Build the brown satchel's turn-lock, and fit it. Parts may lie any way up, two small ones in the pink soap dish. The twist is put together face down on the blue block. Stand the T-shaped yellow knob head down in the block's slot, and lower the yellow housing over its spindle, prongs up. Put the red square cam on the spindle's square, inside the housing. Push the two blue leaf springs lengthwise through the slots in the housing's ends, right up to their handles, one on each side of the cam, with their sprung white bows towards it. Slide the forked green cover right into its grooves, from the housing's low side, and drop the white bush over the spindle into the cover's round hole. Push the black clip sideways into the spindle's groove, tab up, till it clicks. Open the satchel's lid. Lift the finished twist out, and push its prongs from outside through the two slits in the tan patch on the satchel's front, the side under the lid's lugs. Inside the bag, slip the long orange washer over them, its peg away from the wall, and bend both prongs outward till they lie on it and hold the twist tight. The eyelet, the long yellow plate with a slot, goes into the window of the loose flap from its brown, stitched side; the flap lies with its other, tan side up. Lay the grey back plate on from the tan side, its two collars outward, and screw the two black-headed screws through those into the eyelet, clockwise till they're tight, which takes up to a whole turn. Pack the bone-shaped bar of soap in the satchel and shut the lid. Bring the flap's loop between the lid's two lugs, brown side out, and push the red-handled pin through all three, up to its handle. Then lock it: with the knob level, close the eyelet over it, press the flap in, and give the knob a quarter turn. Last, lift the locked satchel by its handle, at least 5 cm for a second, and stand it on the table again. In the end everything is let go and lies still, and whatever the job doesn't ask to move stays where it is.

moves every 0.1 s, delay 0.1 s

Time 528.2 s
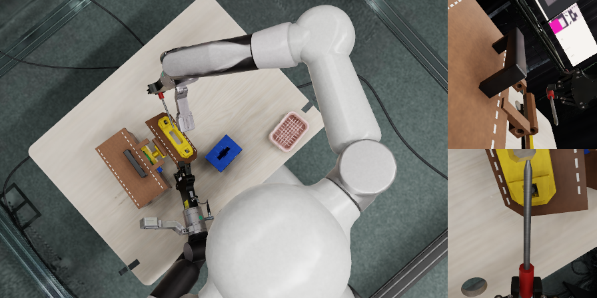C586 R455820315465593494413465466014e551725322 L472824264473523594544417533005e451767150

R462497492499492506490 L503499501
R462499490499492507490e477513487 L503498502
R466500489499492506490e478513486 L503498502
R478501491499495504490 L503498502e507502495
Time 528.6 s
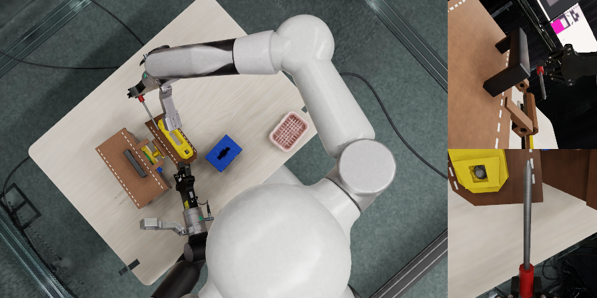C586 R441819313458590489421457456014e542728318 L472825264473524593544417534005e452767149

R481500492499496503490 L503498502e508502494
R482501493499496503490
R483501493500496503490 L502499500
R486501494500497502490 L502498501
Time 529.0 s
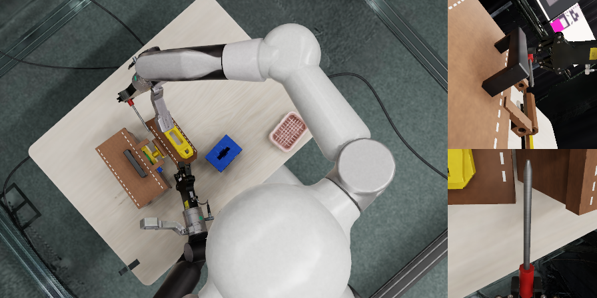C586 R433820310455588485425454452014e536731314 L472825264473524593544417534005e454767148

R489500495499497502490 L502498501
R491500496499497502490 L502498501
R492501497 L502498501e506501496
R492501496500498501490 L502499501e507502495
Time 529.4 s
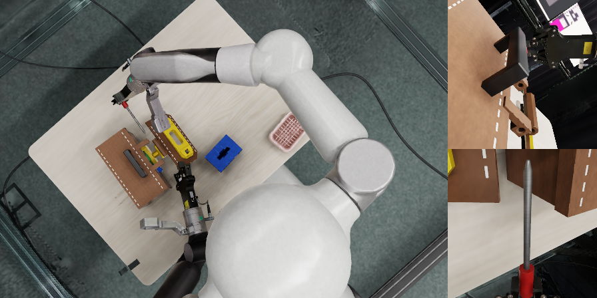C586 R429820308453587483428451450014e532732311 L472824264474523594544417533005e454767147

R492500495
R493500497500498502490
R495499497
hold
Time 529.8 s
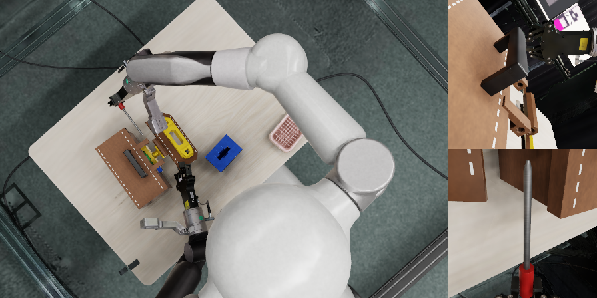C586 R427821307452586482430450448014e530733309 L473824264473523594544417533005e456767146

hold
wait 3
L496500497500505501496
L492500495500510501496
L486500493499508501496
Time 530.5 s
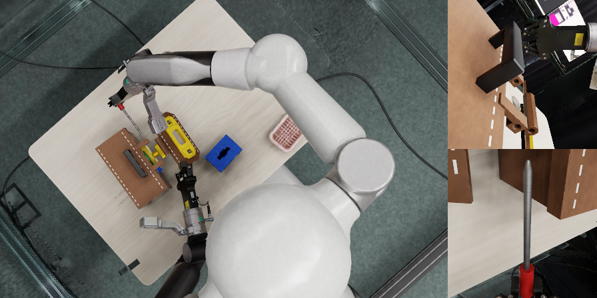C586 R426821307452586482431450448014e530733309 L473824264479523595546416530005e454766146

L486499494500505501496
L492499496
L495500496
L497500496
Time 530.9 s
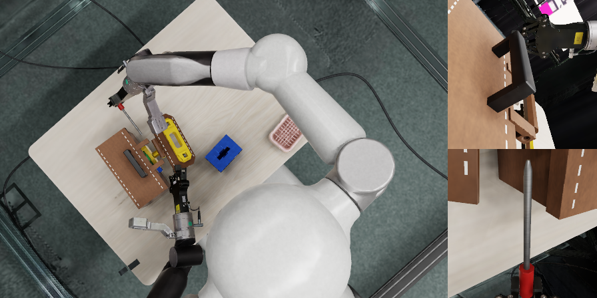C586 R426821307452586482431450448014e530733309 L470824262485523596548417527005e450762143

L499500497499496500496
L499500499499493500496
L502500501500492499496
L502500501501491499496
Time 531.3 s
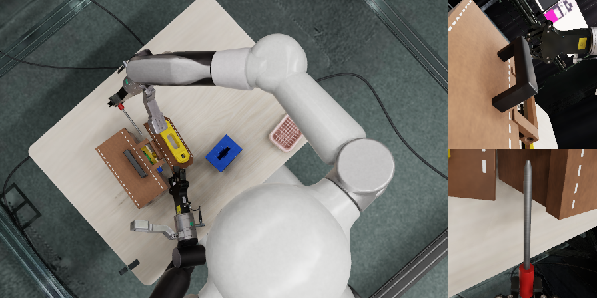C586 R426821307452586482431450448014e530733309 L469824261479523595547417531005e451763143

L499501499500495500496
L497501497
L494501496
L496501497e503499495
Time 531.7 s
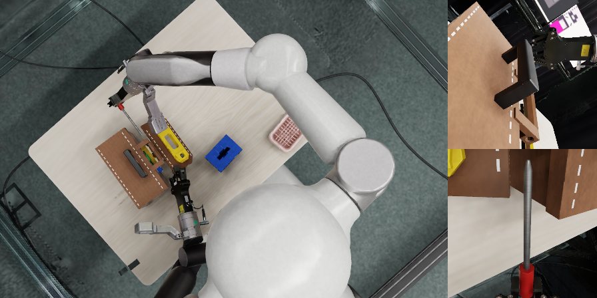C586 R426821307452586482431450448014e530733309 L469824261474523594545417533005e454765144

L498500499e504500496
hold
hold
hold
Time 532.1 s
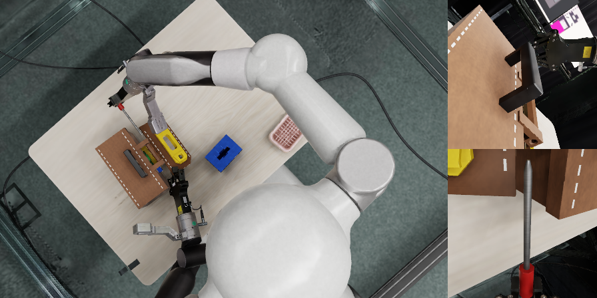C586 R426821307452586482431450448014e530733309 L468825260473523594545417533005e454764143

R502500498
R504500495500501499490
R505500496
R505499496
R503499499
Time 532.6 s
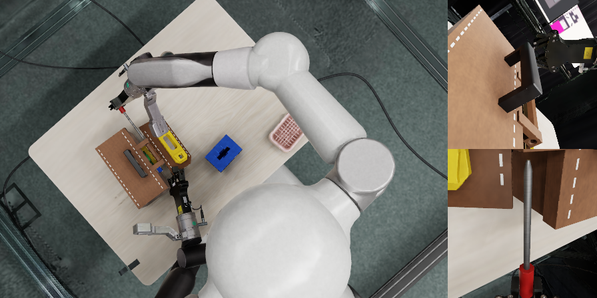C586 R427821304452586482430450448014e531732310 L468824260473523594545417533005e454764143

R504500499
R504500498
R505500497
R505500497
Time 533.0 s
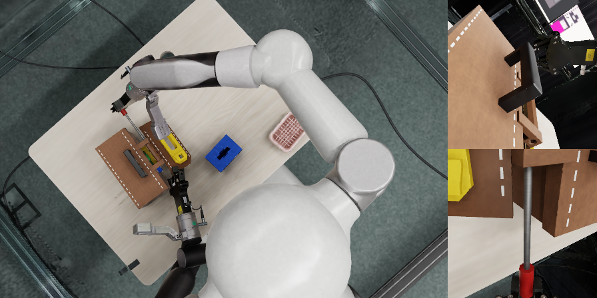C586 R429820303452586482430450448014e533732311 L468824260473523594545417533005e454764143

R503500499
hold
hold
hold
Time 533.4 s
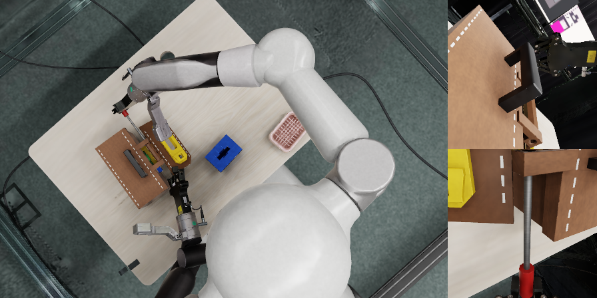C586 R430820302452586482430450448014e534732312 L468824260473523594545417533005e454764143

R502501499
R504502496
R505502494
R506501494
R505501495
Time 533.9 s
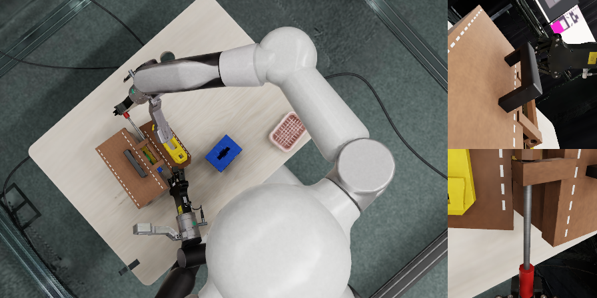C586 R431820300452586482430450449014e535732313 L468824260473523594545417533005e454764143

R503501498
R502501500
hold
hold
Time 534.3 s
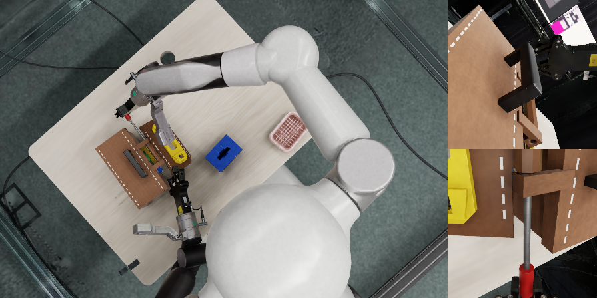C586 R432820299452586482430450448014e536732314 L468824260473523594545417533005e454764143

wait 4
R504501496
R508501490
R510501486
R510500486
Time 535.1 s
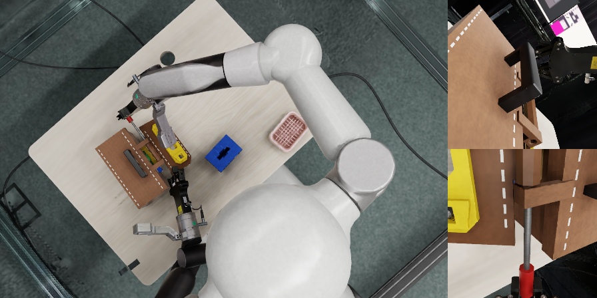C586 R434821297452586482430450449014e538732315 L468824260473523594545417533005e454764143

R510500486
R511500486
R507500491
R506500492
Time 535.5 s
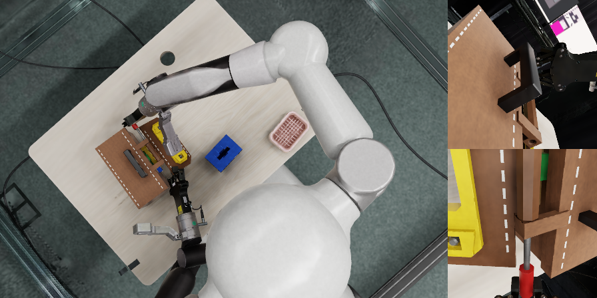C586 R437821292452586482430450449014e540732316 L468824260473523594545417533005e454764143

R506500492
R505500493
R504500494
R504500494
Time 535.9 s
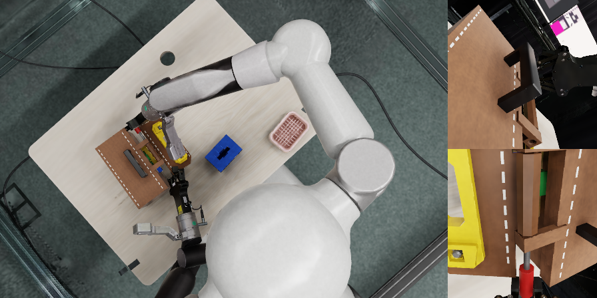C586 R439820290452586482430450449014e542731317 L468824260473523594545417533005e454764143

R504500495
R504500495
R504500494
R504501494
